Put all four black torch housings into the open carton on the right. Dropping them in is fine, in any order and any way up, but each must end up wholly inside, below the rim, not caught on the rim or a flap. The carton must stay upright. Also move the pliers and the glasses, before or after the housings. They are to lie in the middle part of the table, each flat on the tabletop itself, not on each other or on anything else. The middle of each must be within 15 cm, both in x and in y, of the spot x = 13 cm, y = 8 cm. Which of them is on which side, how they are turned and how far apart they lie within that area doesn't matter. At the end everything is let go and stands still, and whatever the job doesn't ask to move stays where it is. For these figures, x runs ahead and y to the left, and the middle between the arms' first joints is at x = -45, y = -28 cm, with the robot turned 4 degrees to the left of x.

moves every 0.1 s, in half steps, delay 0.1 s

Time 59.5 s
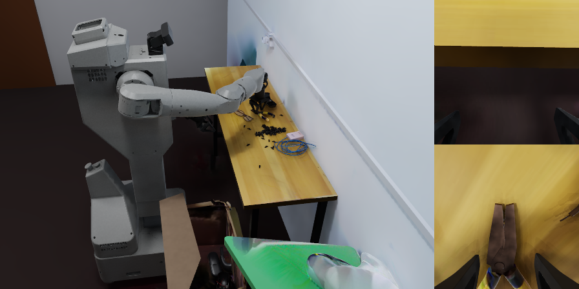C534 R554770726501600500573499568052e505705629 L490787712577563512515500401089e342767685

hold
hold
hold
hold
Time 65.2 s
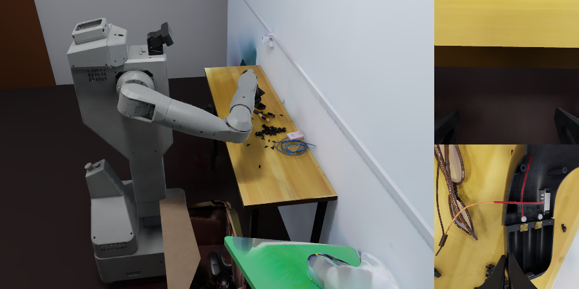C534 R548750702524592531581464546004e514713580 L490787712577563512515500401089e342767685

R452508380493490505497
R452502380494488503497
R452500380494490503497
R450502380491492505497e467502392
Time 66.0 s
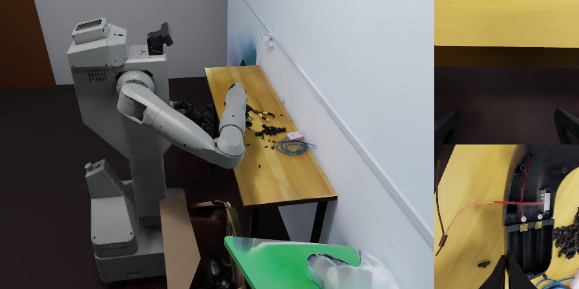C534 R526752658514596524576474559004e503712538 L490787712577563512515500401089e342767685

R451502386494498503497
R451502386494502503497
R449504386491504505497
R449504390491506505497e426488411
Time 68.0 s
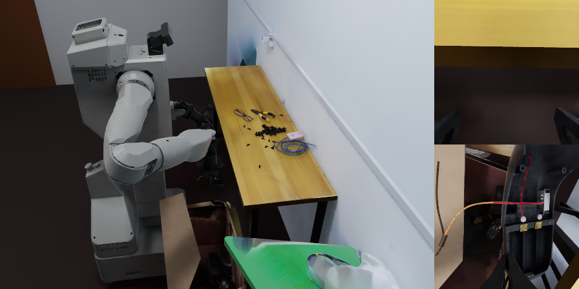C534 R489764563504600504592495540003e425680477 L490787712577563512515500401089e342767685

R488552383493514505497e458438500
R492546414497508504497e477456503
R485548417497508506497e480466501
R488526442495508505540
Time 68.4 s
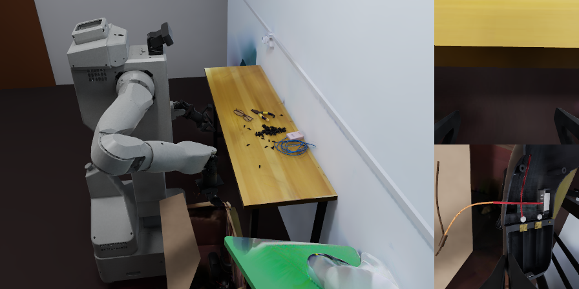C534 R488773544503600501594497534003e416671477 L490787712577563512515500401089e342767685

R498502486500502500540
R503498506502498498532
R501500504500498500512
hold
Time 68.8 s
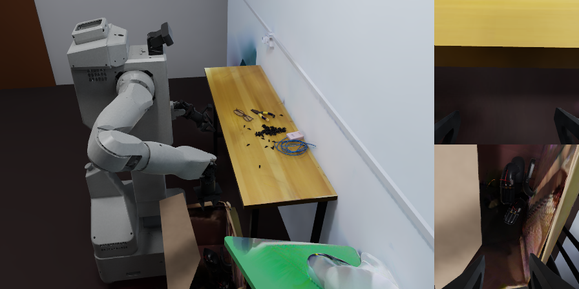C534 R486776536500600499595500530043e413667477 L490787712577563512515500401089e342767685

hold
hold
hold
hold
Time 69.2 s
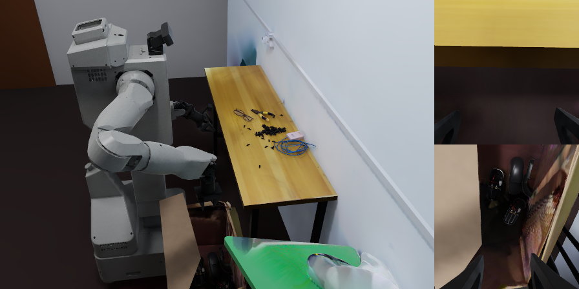C534 R487776536500600499595500530044e413668477 L490787712577563512515500401089e342767685

hold
hold
hold
R500472500500500500525
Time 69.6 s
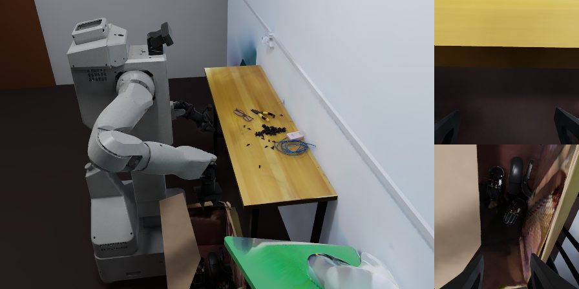C534 R487776536500600499595500530044e413667477 L490787712577563512515500401089e342767685

R500446500500500500525
R502434498502502498534
R499438492500502498522
R497466494500502500512
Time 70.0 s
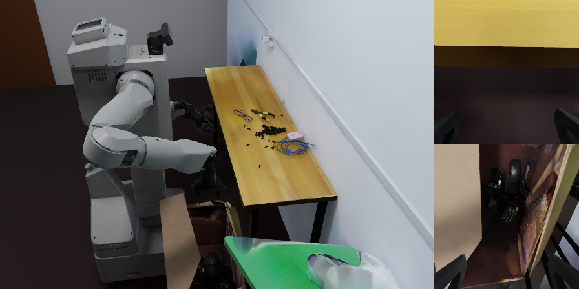C534 R487767537500600499595500531083e410665478 L490787712577563512515500401089e342767685

R498488498
hold
hold
hold
hold
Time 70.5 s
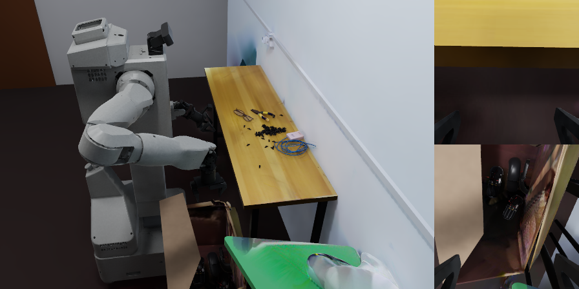C534 R487764536501600499595500530089e408663478 L490787712577563512515500401089e342767685

hold
hold
hold
hold
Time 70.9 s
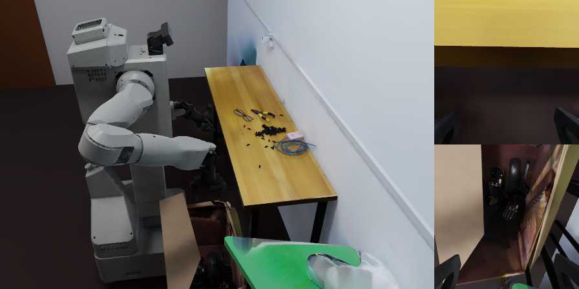C534 R487764536500600499595500530089e408663478 L490787712577563512515500401089e342767685

hold
hold
hold
hold
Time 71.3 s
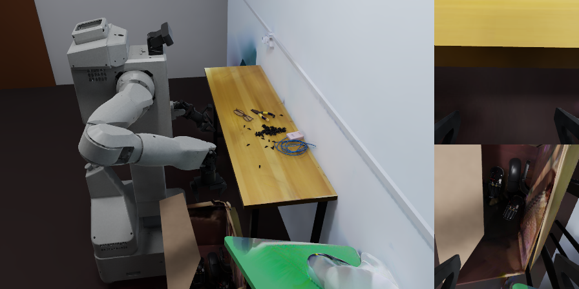C534 R487764536500600499595500530089e408663478 L490787712577563512515500401089e342767685

hold
hold
hold
hold
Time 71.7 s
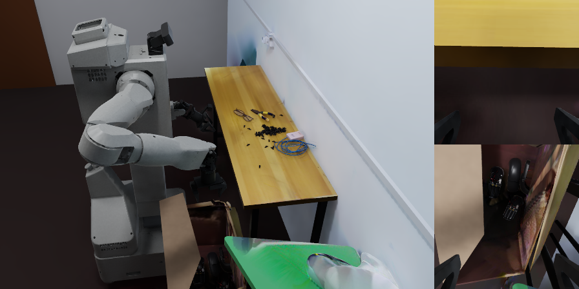C534 R487764536500600499595500530089e408663478 L490787712577563512515500401089e342767685

done
